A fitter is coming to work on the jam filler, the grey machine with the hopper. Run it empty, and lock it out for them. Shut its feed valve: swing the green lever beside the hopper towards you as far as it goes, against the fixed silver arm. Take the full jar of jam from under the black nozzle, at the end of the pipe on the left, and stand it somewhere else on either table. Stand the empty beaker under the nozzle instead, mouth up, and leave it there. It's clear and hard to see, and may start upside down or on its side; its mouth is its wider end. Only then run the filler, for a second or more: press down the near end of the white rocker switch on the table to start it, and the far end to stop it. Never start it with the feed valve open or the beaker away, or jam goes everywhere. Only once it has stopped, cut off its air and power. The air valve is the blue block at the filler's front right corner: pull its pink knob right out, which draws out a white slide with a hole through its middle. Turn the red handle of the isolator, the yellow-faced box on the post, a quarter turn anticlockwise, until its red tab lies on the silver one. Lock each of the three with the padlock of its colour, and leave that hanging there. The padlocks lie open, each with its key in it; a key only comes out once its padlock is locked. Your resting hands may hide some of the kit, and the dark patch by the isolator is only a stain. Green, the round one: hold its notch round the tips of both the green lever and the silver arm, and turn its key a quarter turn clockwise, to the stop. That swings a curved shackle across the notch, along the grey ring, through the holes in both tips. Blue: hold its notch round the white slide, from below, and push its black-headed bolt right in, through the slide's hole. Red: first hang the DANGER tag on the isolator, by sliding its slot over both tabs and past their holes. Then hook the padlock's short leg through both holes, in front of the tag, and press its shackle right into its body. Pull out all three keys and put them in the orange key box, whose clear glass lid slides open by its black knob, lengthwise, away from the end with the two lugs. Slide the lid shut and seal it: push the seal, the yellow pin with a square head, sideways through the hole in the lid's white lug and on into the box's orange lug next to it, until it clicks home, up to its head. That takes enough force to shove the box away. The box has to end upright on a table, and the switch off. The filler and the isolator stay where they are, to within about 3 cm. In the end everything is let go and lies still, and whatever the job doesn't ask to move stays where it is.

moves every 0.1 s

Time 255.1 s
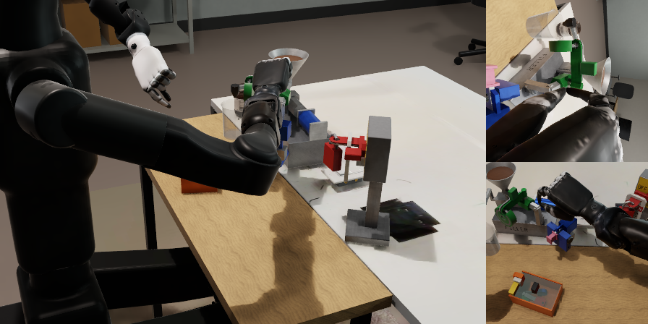C529 R512637592507554584513416552000e504631483 L454655604553584506510501401034e387579641

R496497527502501496500e491507527
R499501528502502495500e488510528
R497503528502502497500
R494503521
R495500517
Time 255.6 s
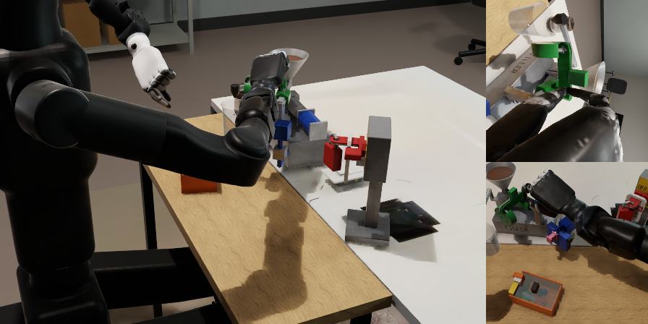C529 R513638602514551585509414550000e499633494 L454655604553584506510501401034e387579641

R498498515
R499497514
R497497513e493503514
R497497509e494505509
R498499508
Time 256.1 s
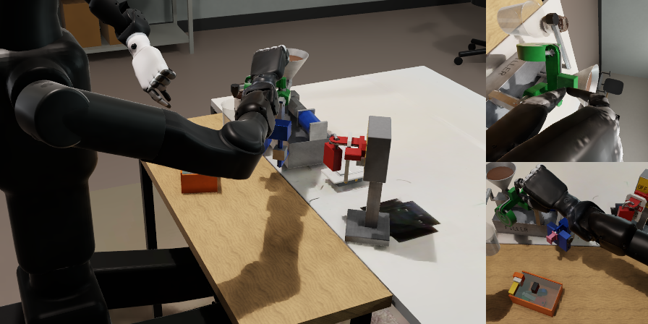C529 R513637607514550586508413549000e497633499 L454655604553584506510500401034e387579641

R499502508
R499501506
R498499507
R499499508
R498497507
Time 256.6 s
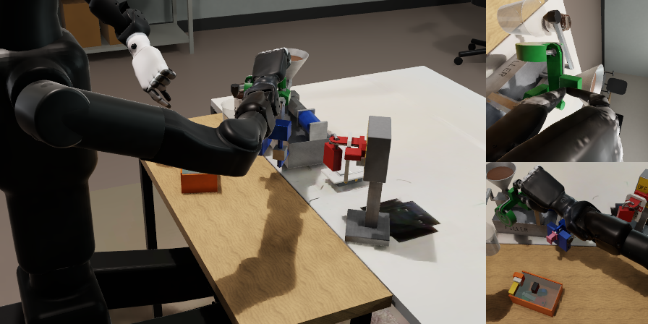C529 R514639610514552585509414551000e496633501 L454655604553584506510500401034e387579641

R497497504
R497497502
R497497502
R497497502
R498498502
R498498502
R497497502
R497497502
R498498502
R498498502
R498498502
R498498502
R498498502
R496500490
R494501477500500500500
R496503466500501502540
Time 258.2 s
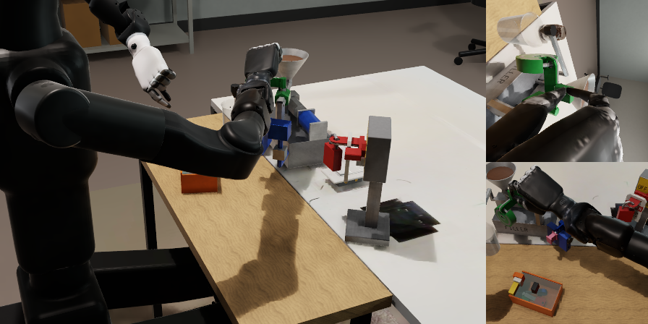C529 R509635607511549586507413549007e497634498 L454655604553584506510500401034e387579641

R504507458500503505540
R502508457501502508522
R498510457502500510505e497527457
R496512457502500510500e492530458
R499514471500501507500
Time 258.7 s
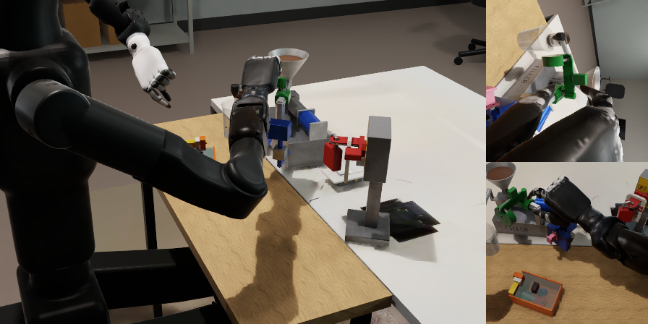C529 R506635589505546589518412544033e498643480 L454655604553584506510500401034e387579641

R497517472500500507500
R493515467502499508500
R491516461503499508500
R497517471501500506500e486521472
R496519472501500506500e483522474
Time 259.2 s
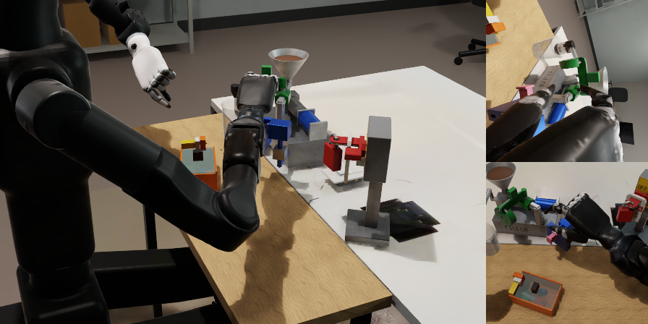C529 R502639577498541591525412540033e494651468 L454655604553584506510500401034e387579641

R492522468502499508500
R489526464502498508500
R496522473500500506500
R495523475500500506500
R491522473501499506500
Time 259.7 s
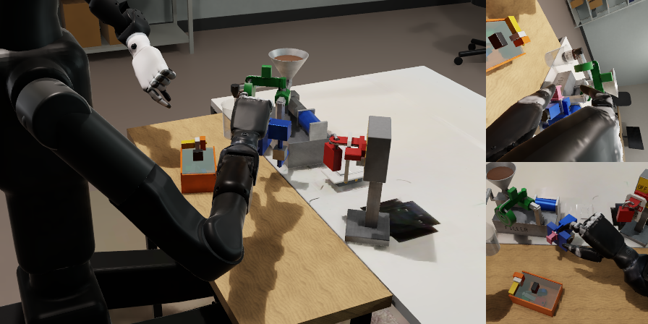C529 R497646565490536593532413537033e488657457 L454655604553584506510500401034e387579641

R491524472501499506500
R493523475500500505500
R496517484499500503500
R496515487499500503500
R496513487
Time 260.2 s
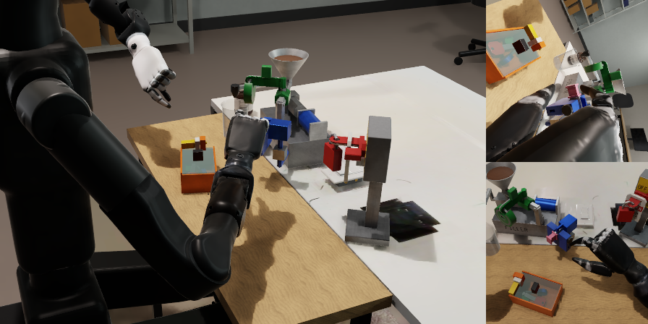C529 R494652557488533593536414535033e483660449 L454655604553584506510500401034e387579641

R497514487500500502500
R497513489
R498513491499500502500
R498511491
R498511491
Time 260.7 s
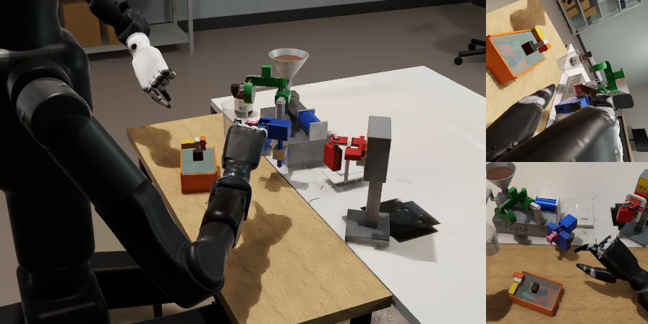C529 R493654554486531594538414534034e480661446 L454655604553584506510500401034e387579641

R498511491499500502500
R498510493
R499508495
R500506496
R500505497
R500505497
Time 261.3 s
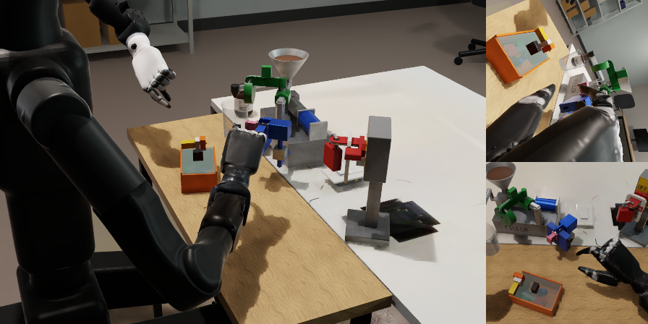C529 R493656552486531594539414534034e479662445 L454655604553584506510500401034e387579641

R500505497
R500504498
R500502499
hold
hold
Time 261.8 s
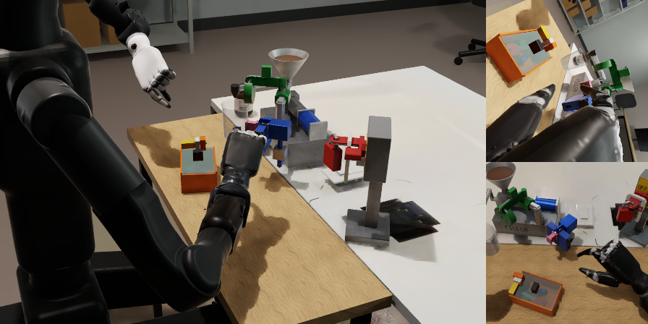C529 R493657552486532594539415535034e479662445 L454655604553584506510500401034e387579641

hold
hold
hold
hold
hold
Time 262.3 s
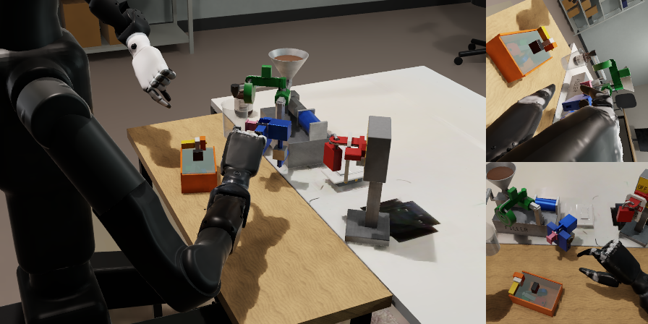C529 R493657551486532594539415535034e479662444 L454655604553584506510500401034e387579641

hold
hold
hold
hold
hold
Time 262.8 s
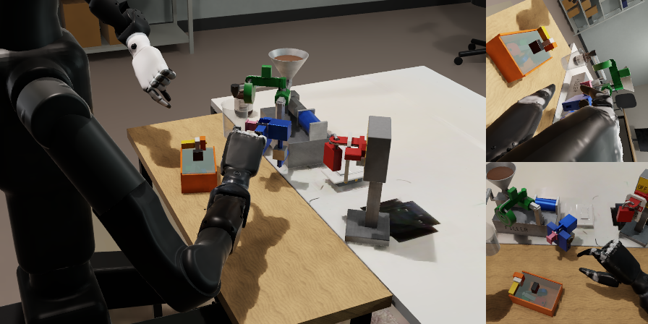C529 R493657551486532594539415535034e479662444 L454655604553584506510500401034e387579641

done
